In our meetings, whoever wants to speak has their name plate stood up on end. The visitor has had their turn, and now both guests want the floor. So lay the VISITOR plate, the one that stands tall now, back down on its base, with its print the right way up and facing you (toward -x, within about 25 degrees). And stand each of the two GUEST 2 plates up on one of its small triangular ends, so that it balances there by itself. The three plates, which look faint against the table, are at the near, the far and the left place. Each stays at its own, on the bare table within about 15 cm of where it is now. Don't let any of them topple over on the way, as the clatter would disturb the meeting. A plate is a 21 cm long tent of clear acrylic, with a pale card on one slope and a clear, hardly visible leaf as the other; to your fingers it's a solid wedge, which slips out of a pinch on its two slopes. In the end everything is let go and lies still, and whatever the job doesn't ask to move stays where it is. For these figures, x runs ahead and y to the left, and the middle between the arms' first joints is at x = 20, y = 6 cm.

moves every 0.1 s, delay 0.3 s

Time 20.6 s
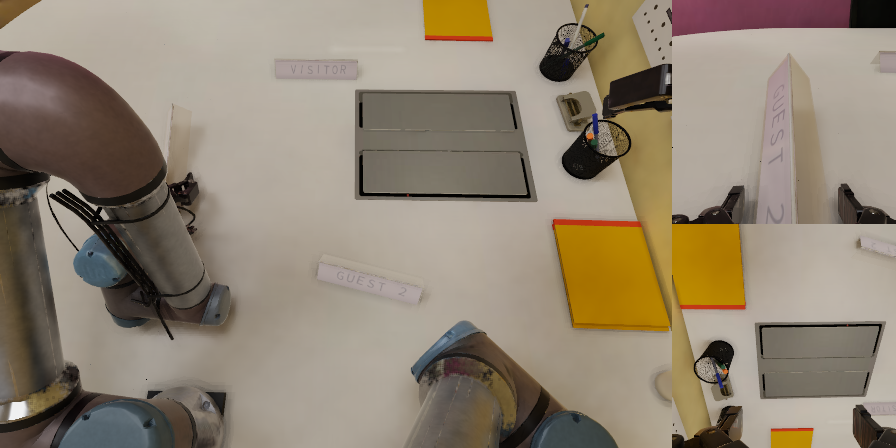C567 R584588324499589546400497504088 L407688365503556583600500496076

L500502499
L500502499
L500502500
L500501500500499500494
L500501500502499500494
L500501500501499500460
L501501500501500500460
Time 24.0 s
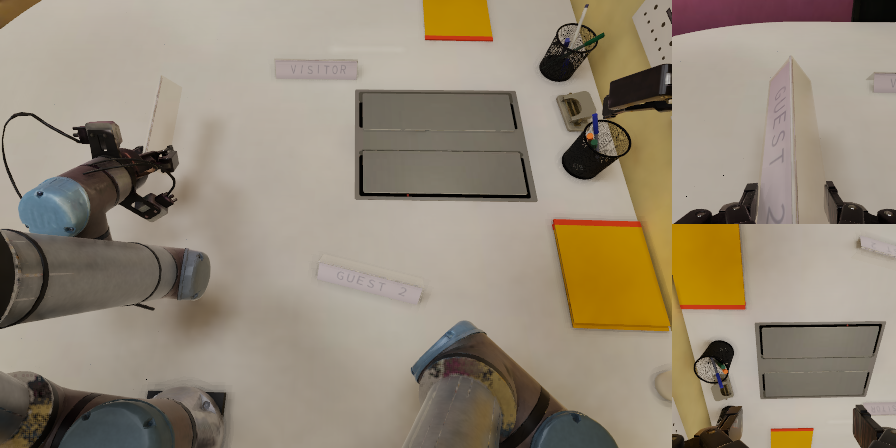C567 R584588324499589546400497504088 L407664366502569572600500497056

L499470496462500501490
L500471497457500501490
L500471496454500501490
L500473496453500501490
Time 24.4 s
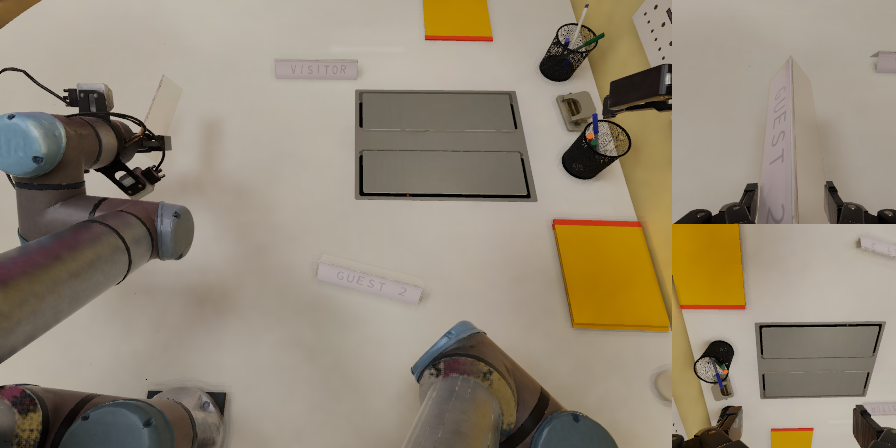C567 R584588324499589546400497504088 L407657366501584554600501496056

L500477495453500501490
L499480495455500501490
L499484496457500501490
L499487496460500501490
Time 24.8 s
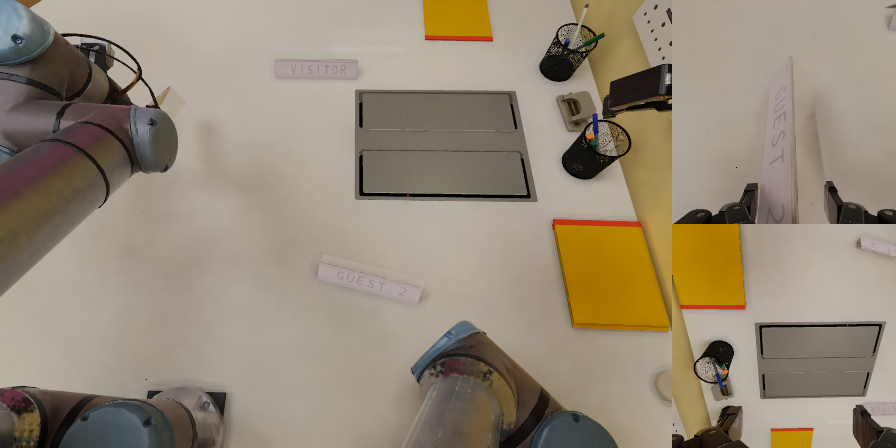C567 R584588324499589546400497504088 L407652366500598520600501496056

L500490497462500501490
L500492497464500501490
L500494498466500501490
L500495498468500501490
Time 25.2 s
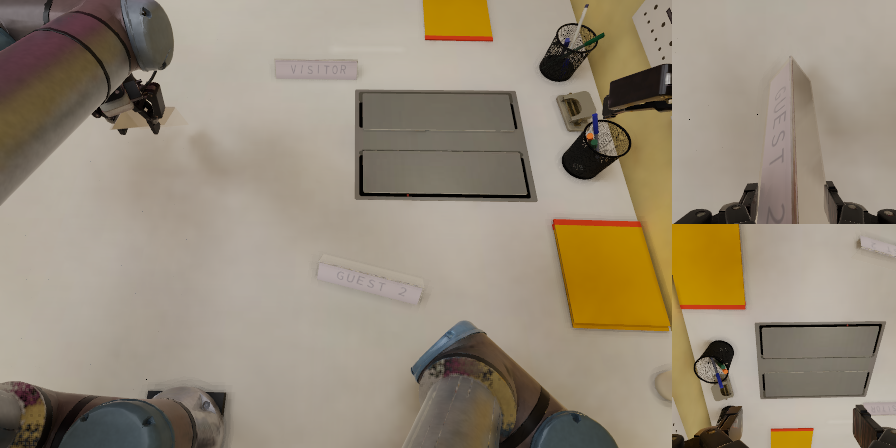C567 R584588324499589546400497504088 L407648365499599484600501496056

L500496498470500501490
L500498498473500501490
L500498499475500501490
L500500499477500500490
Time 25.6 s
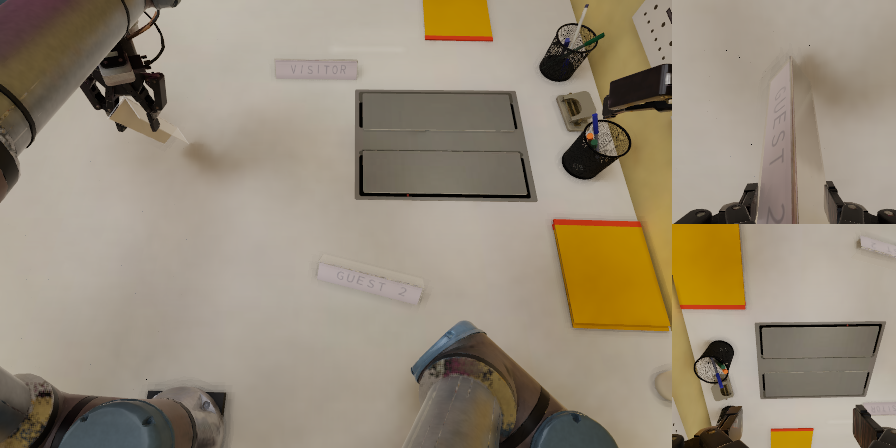C567 R584588324499589546400497504088 L407647365498590457600501496056

L500501499479500500490
L500504500482500500490
L500507500485500500490
L500511500490500500490
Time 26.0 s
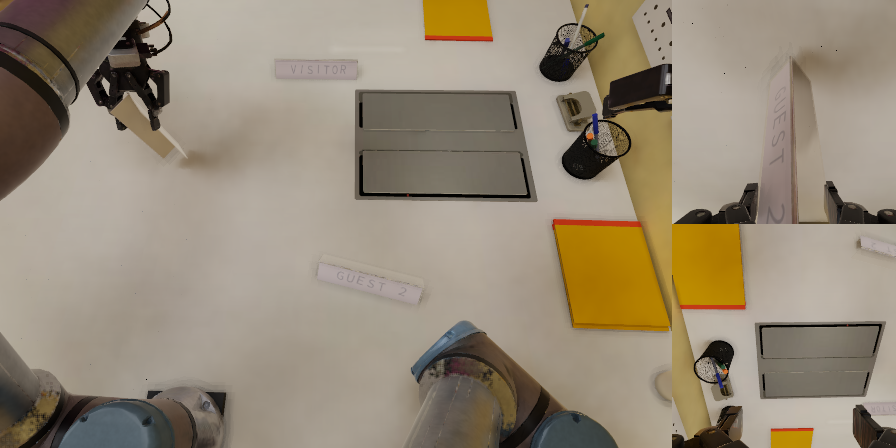C567 R584588324499589546400497504088 L407647365497579439600501496056

L500513500494500500490
L500513500497500500490
L500512500
L500509500
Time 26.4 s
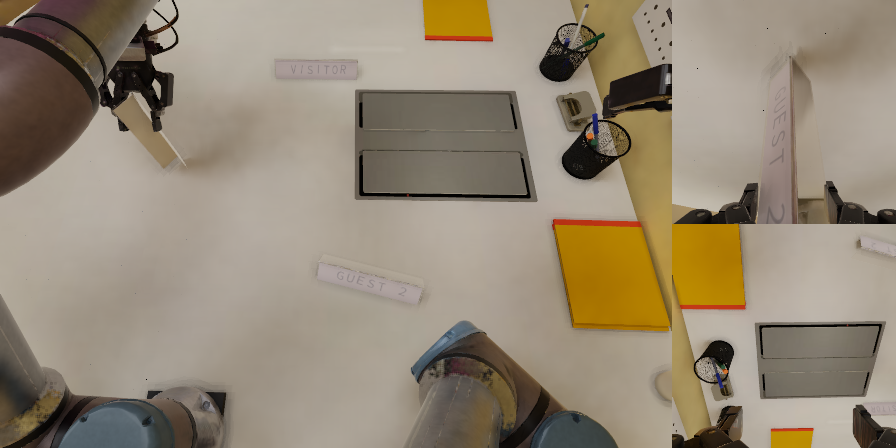C567 R584588324499589546400497504088 L407648365497570429600500496056

L500506499
L500503499
hold
hold
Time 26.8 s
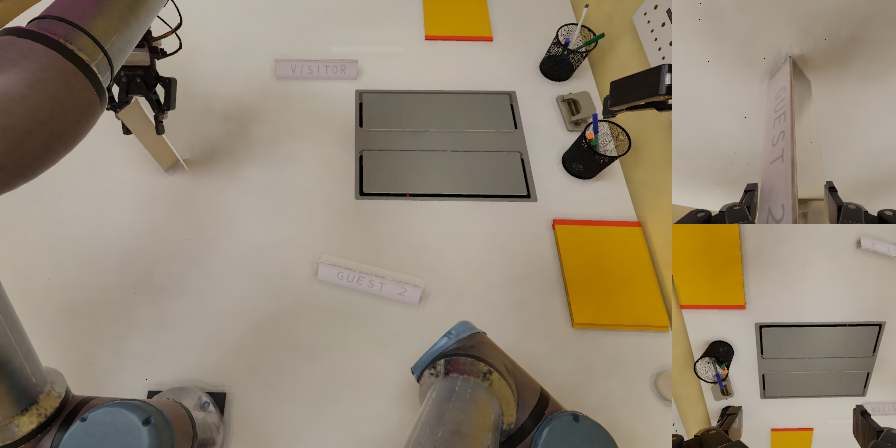C567 R584588324499589546400497504088 L407651365497569428600500496056

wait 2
R490505499 L499500500500500500517
R479511497 L499499500500500500517
R462520495499498498500 L499490505500500500524
R448528494498497496500 L500481509500500500524
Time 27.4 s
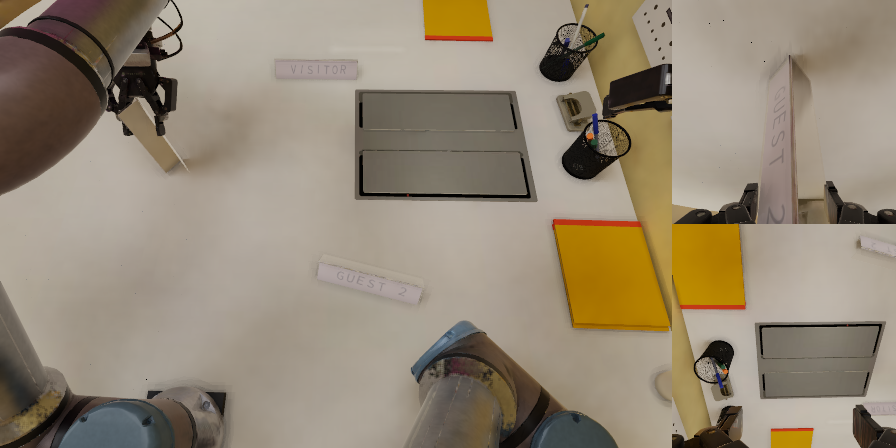C567 R584588324499589546400497504088 L407651365497569428600500496056

R430539492496493491500 L500464511500500501530
R417548490494490486500 L501449513500500501515
R406557488490484479500 L501430507502500501510
R400563487487479474500 L502416500504500500508
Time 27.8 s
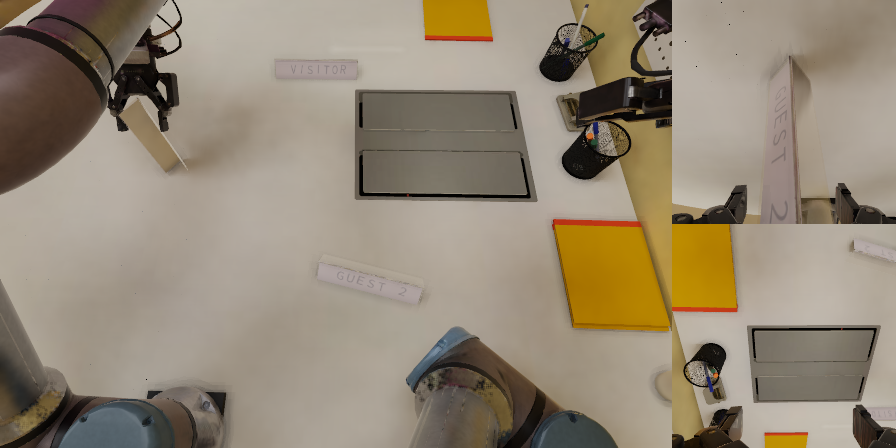C567 R576592324500589545400498503088 L407650366497569428600500496075

R397568487483474470500 L504406487519501500500
R395570487481471467500 L506399476534501499500
R395573486477468466500 L508401464550501499500
R395575486475467466500 L510405454560501499500
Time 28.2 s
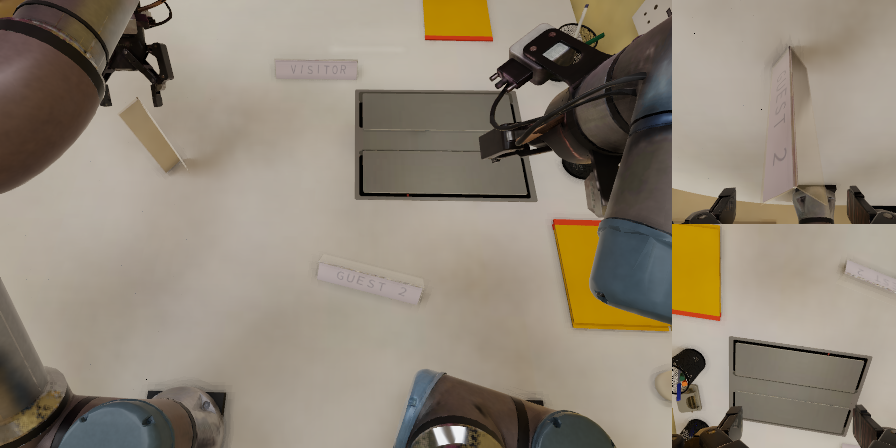C567 R555605322508592538401512491088 L407636368497570428600501496088

R397576487471465467500 L512411443567501499500
R398578486468464468500 L513415435570501499500
R400581486462463469500 L514424432568500499500
R402584485458462470500 L514432431566500498500
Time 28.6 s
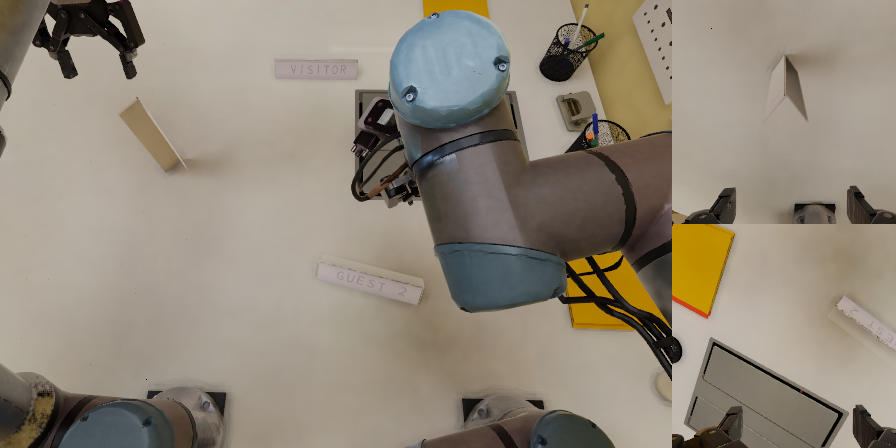C567 R531623319525594524413532462088 L409612361497590457600501495088

R409584485454462472496 L514443434558500498500
R415584485451463474495 L513452437551500498500
R429579486455468479495 L511472451537500498500
R440575487460474483490 L509490464525500499500
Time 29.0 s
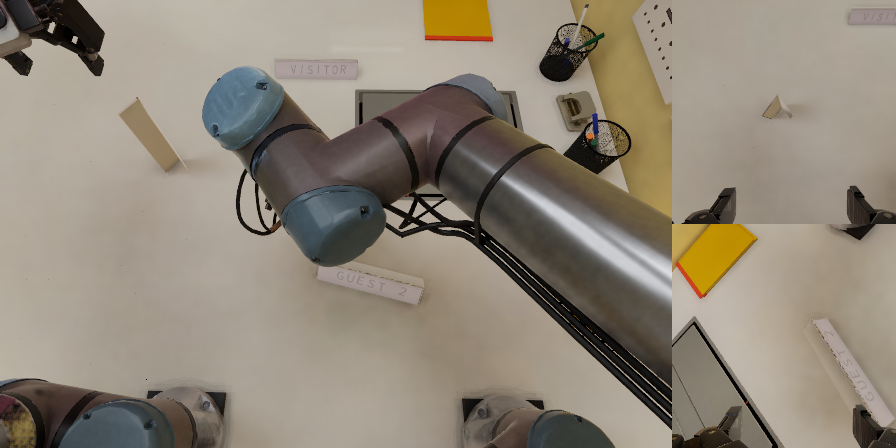C567 R506642317544590506439534429088 L412593346498599512600502496088

R459566488471482489500 L506500478514500499500
R475557490481489493500 L503503488507500500500
R487541493489494496500 L502503493503500500500
R494526495494497498504 L501502496
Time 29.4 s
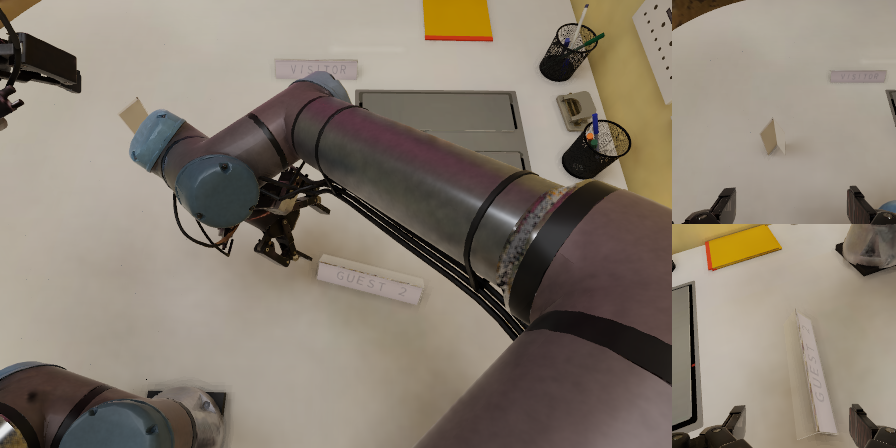C567 R488660314560579488466512407083 L415584334500589545600502496088

R497515497497499499505 L500501498
R498507499499499500505
R498503499499500500505
R499502500
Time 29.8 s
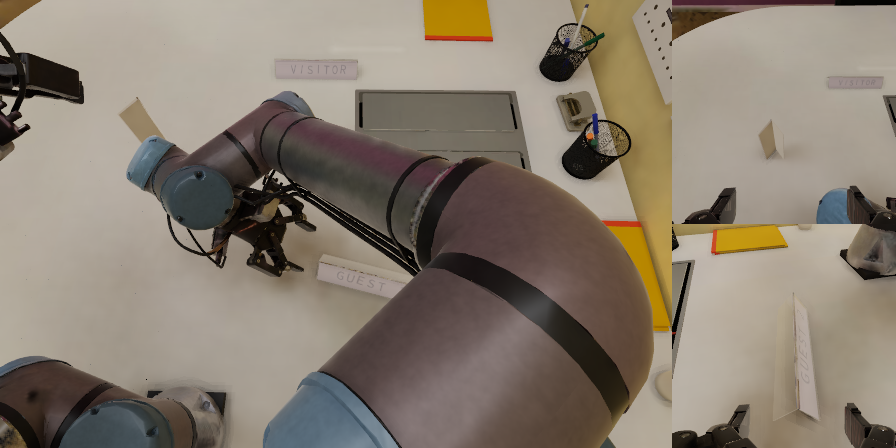C567 R484671312565574483473501404077 L416585331500587549600502496088

hold
hold
hold
hold
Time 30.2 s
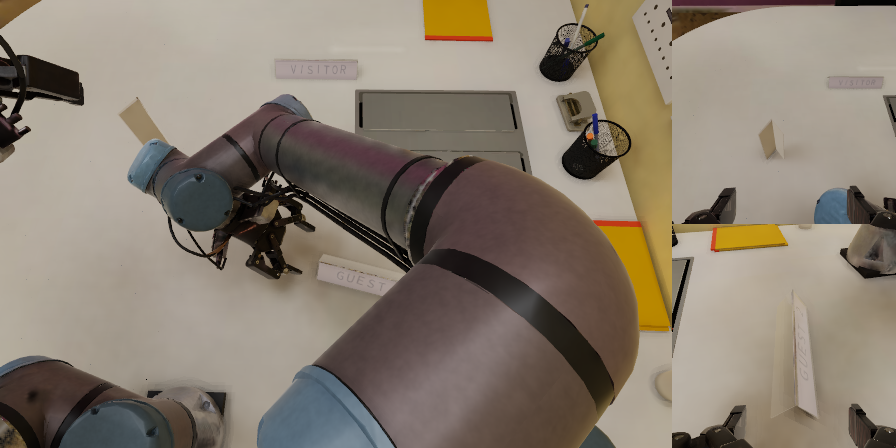C567 R484673312565574482473500404083 L416585331500587549600502496088

hold
R506503498500500497500
R511508496499500494500
R519513494497500488500
R525517492496500482500
R531520490495500480500
R535522489495500480500
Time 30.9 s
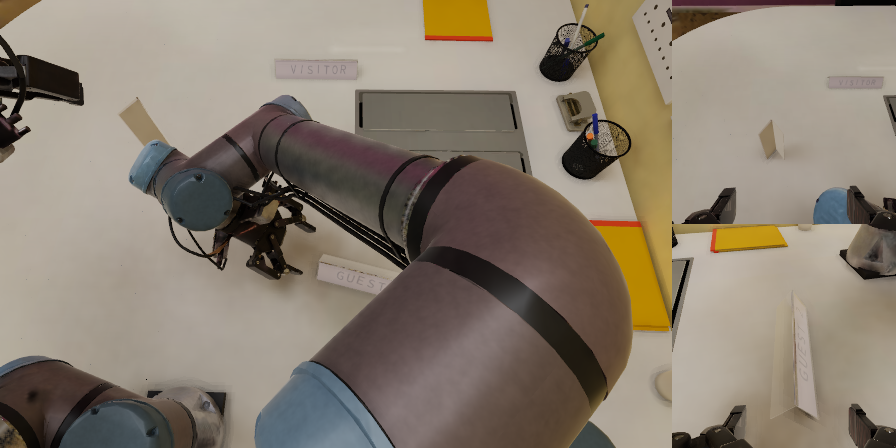C567 R484673312566573482473500404083 L415585331500587549600502496088

R538523489497500485500
R539523489498500490500
R537521490499500494500
R533519491
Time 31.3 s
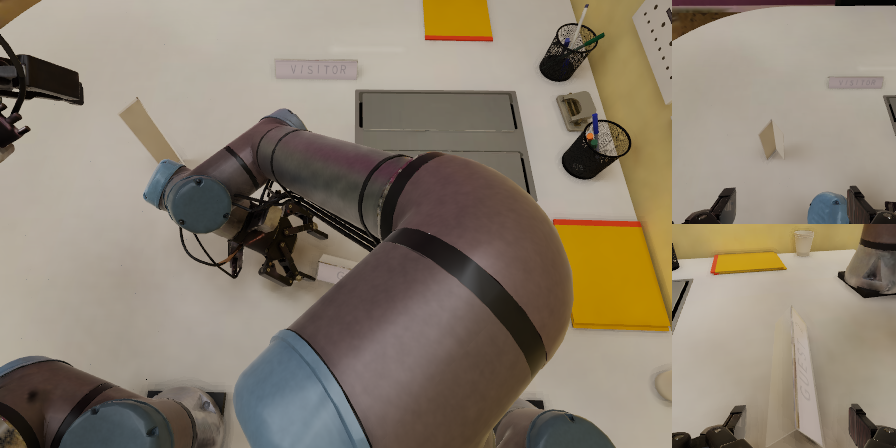C567 R491678309576561479473500404083 L416585331500587549600502496088

R527515493
R522511494
R515507496
R510504497
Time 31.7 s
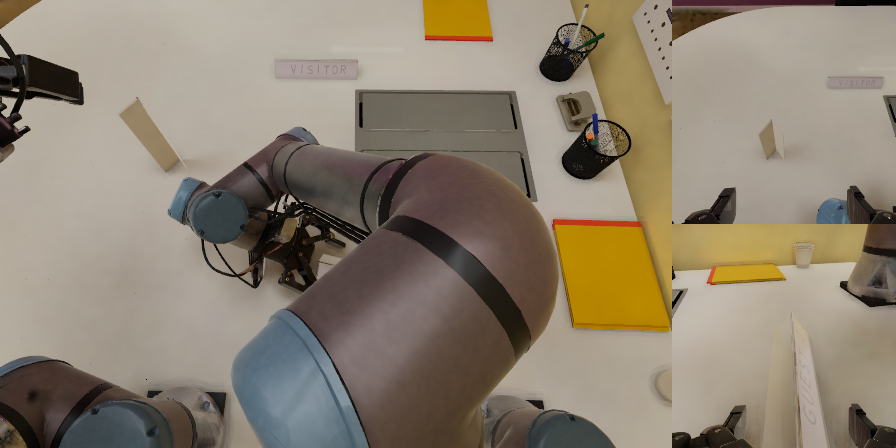C567 R500683307580556478473500404083 L416585331500587549600502496088

R506502499
R503501500
hold
hold
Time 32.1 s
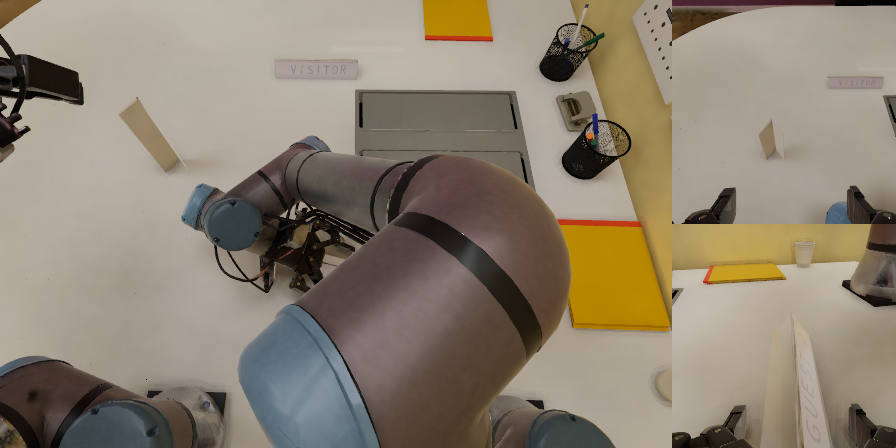C567 R504686305580555478473500404083 L416585331500587549600502496088

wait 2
R500500500500500501494
R500501499500500502494
R500502499500500501494
R500504499
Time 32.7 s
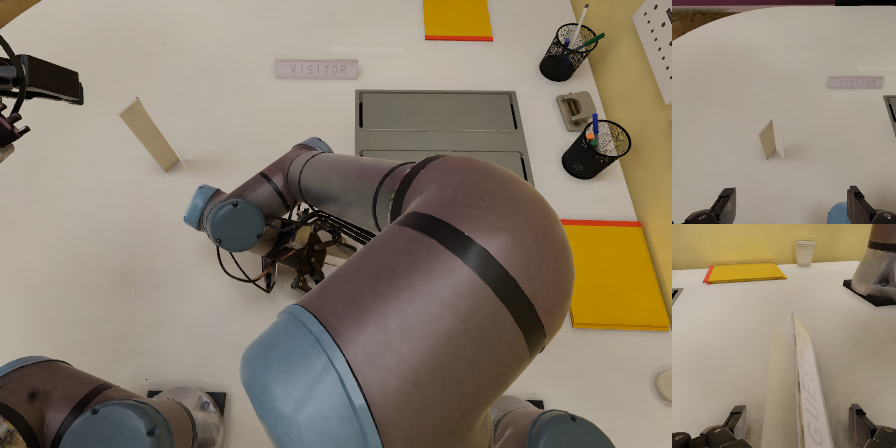C567 R505686305580556478473501404083 L416585331500587549600502496088

R500504499
R500503499
R500502499
R500503499
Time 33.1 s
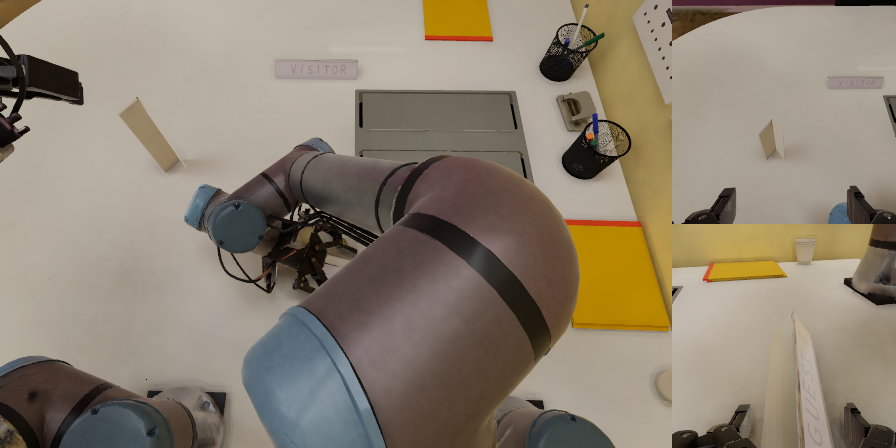C567 R505686305580557478473500404077 L416585331500587549600502496088

R500503499
R500503500
hold
hold
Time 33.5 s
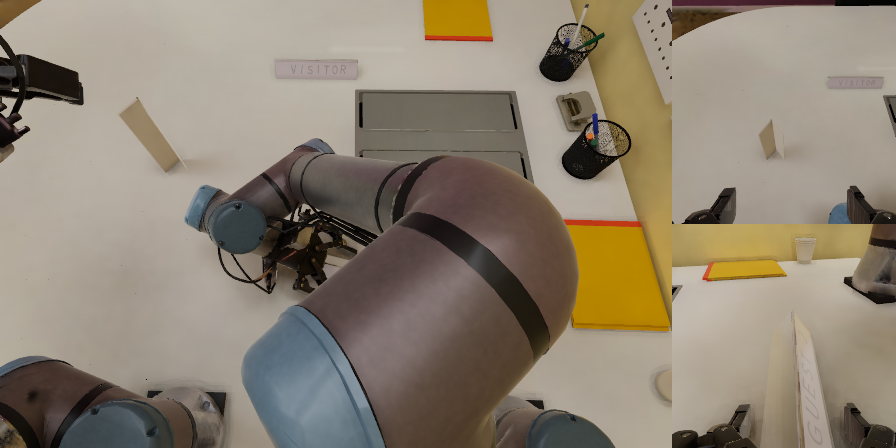C567 R505686305580557478473500404077 L416585331500587549600502496088

hold
R500501500
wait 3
R500500500
R499500501
R498500501
R497499501
R496499501
R495499502
R495499501
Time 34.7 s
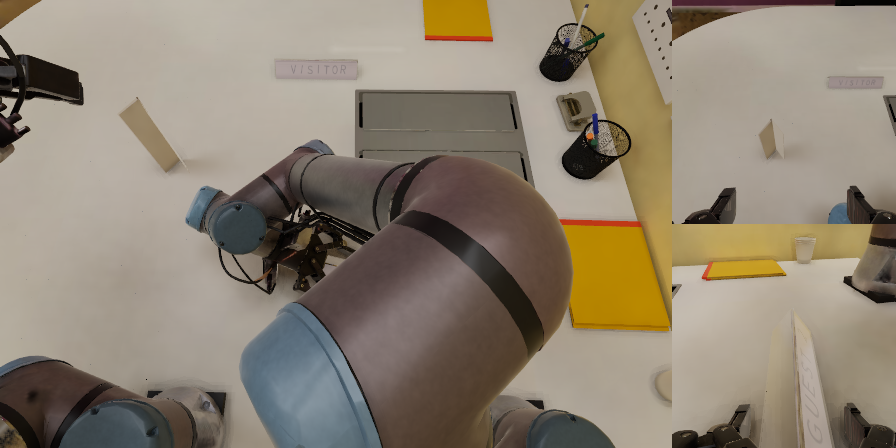C567 R505687305580556478473500404077 L416585331500587549600502496088

R496499501
R496499501
R496499501
R496499501
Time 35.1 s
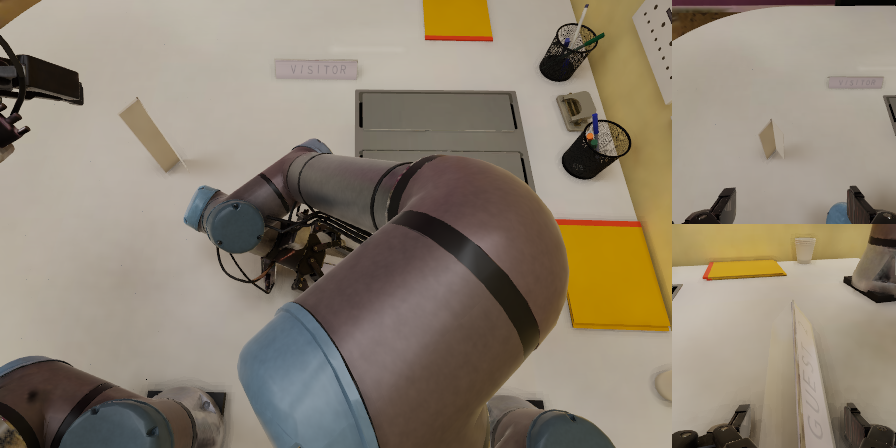C567 R504687306580556478473500404077 L416585331500587549600502496088

R496500501
R495500501
R495500501
R496500501
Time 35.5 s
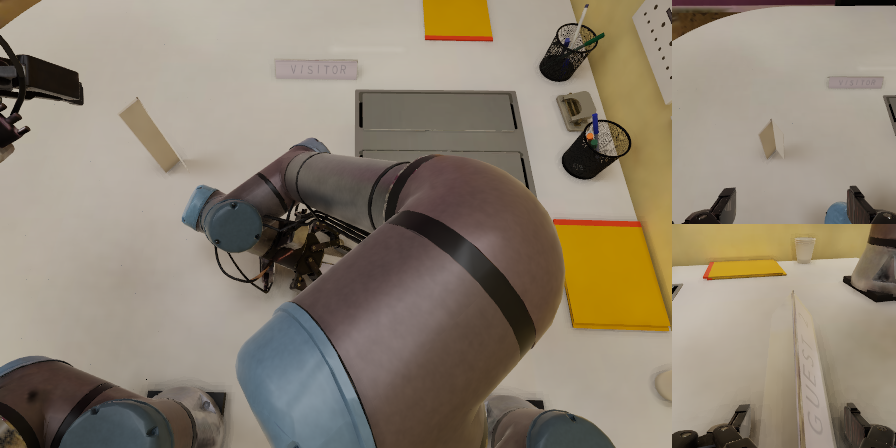C567 R503687306580556478473500404077 L416585331500587549600502496088

R497500501
hold
hold
hold
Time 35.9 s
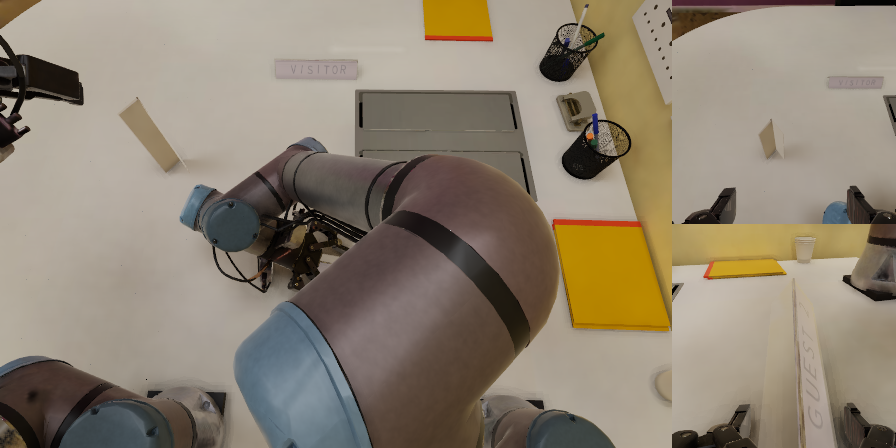C567 R502687306580556478473500404077 L416585331500587549600502496088

hold
hold
hold
hold
